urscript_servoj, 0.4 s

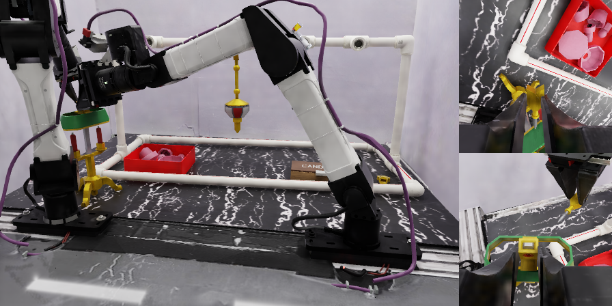R joints 78 121 100 10 8 1, 153 319 242, 33 92 -19, 94 -34 1, 22. L joints 27 80 84 -71 13 -9, 264 392 228, 44 -3 -90, 48 -83 27, 20. Camera -589 -155 383, 94 15 -31, 16 -99 0
servoj([1.3683, 2.1139, 1.7497, 0.1829, 0.1360, 0.0251]) # right
rq_move(194) # right
servoj([0.4654, 1.3903, 1.4613, -1.2385, 0.2188, -0.1542]) # left
rq_move(201) # left

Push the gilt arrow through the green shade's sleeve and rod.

servoj([1.3678, 2.1252, 1.6836, 0.2714, 0.1354, 0.0320]) # right
rq_move(232) # right
rq_move(238) # left
